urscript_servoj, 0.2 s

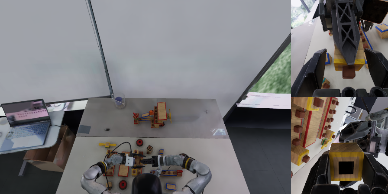R joints -73 -67 85 -15 -47 -23 -19, 244 19 133, 11 95 -29, -33 32 89, 31. L joints -72 67 -98 2 -51 -46 -32, 239 14 137, -3 -97 -23, -92 11 -38, 49. Camera -67 -1 1086, 65 -1 -76, -3 -100 -2
servoj([-1.2746, -1.1624, 1.4863, -0.2604, -0.8161, -0.4059, -0.3393]) # right
rq_move(158) # right
servoj([-1.2520, 1.1614, -1.7190, 0.0341, -0.8975, -0.7952, -0.5602]) # left
rq_move(101) # left

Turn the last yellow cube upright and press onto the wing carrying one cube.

rq_move(255) # right
servoj([-1.2583, 1.1534, -1.7175, 0.0280, -0.8764, -0.7836, -0.5441]) # left
rq_move(99) # left
